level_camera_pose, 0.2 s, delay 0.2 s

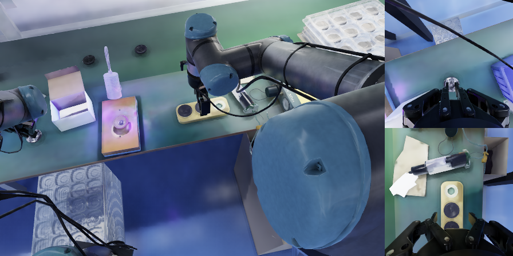R -2 705 503, -2 100 -1, 21 0 -98, 87. L -558 711 406, 2 99 11, -100 1 10, 20. Camera 751, -3 86 50, 100 4 0
R500676376498600499521500402087 L360678351502599511400501510020

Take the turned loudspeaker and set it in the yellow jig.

R494671371486599501518503402088 L365673346513599510401512510000
